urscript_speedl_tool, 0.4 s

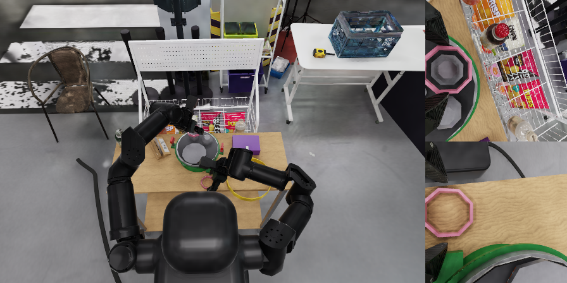R -13 1253 559, -42 91 6, 14 0 99, 84. L -91 1110 788, 13 91 40, 95 0 -32, 67. Camera 1361, 1 84 55, 100 -1 0

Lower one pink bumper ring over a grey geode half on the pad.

speedl(in_tool([0.000, 0.000, 0.000, 0.00, 0.00, 0.00]), a=5) # right
rq_move(29) # right
speedl(in_tool([-0.029, 0.001, 0.062, -0.02, 0.03, 0.02]), a=5) # left
rq_move(90) # left
